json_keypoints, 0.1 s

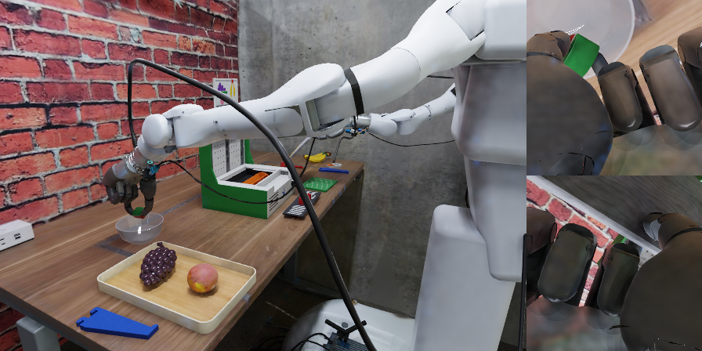R 452 -216 215, 73 23 -64, -64 -6 -76, 3, tips -13 -150 240, -13 -161 242, -3 -137 150, 18 -140 143, 34 -152 127. L 707 434 82, 0 -1 -100, 96 28 -1, 23, tips -44 150 236, -44 181 236, -19 146 142, 0 150 131, 19 159 122. Camera 42 970 418, 45 -85 -28, -88 -47 0
{"right": {"points": [363.6, -243.8, 292.0, 459.3, -215.5, 224.3, 444.3, -216.8, 206.5], "thumb": [-12.6, -149.8, 240.0], "index": [-13.2, -161.1, 241.7], "middle": [-3.4, -137.3, 150.1], "ring": [18.3, -139.8, 142.7], "little": [34.0, -151.7, 126.8]}, "left": {"points": [706.9, 435.6, 202.3, 727.1, 440.4, 82.2, 685.9, 428.4, 82.4], "thumb": [-43.5, 149.9, 236.0], "index": [-43.6, 180.5, 236.1], "middle": [-19.1, 145.7, 141.9], "ring": [-0.2, 150.4, 131.5], "little": [18.9, 159.0, 122.3]}}

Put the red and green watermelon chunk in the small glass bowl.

{"right": {"points": [363.6, -243.6, 292.2, 458.1, -215.3, 223.2, 445.2, -216.4, 208.0], "thumb": [-12.6, -149.7, 240.1], "index": [-13.0, -160.5, 241.3], "ring": [18.3, -139.9, 142.7]}, "left": {"points": [707.3, 435.3, 193.3, 727.2, 440.2, 73.2, 686.6, 428.5, 73.4], "thumb": [-43.6, 149.8, 236.0], "index": [-43.6, 180.6, 236.2]}}
